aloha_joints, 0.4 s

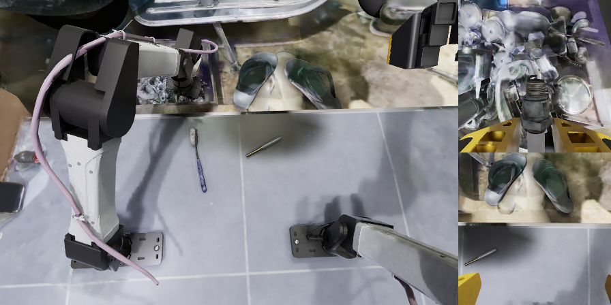R joints -13 77 100 -86 -6 -12, 270 -293 479, 48 0 -88, 2 -100 1, 94. L joints -19 139 90 -25 -10 -2, 475 121 81, 31 8 -95, -24 -96 -16, 22. Camera 55 5 719, 30 -3 -95, -4 -100 2
[-0.327, 2.428, 1.577, -0.444, -0.166, -0.032, 0.24, -0.221, 1.340, 1.752, -1.494, -0.098, -0.208, 1.00]

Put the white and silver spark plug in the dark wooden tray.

[-0.312, 2.461, 1.622, -0.395, -0.205, -0.070, 0.00, -0.221, 1.340, 1.752, -1.494, -0.098, -0.208, 1.00]
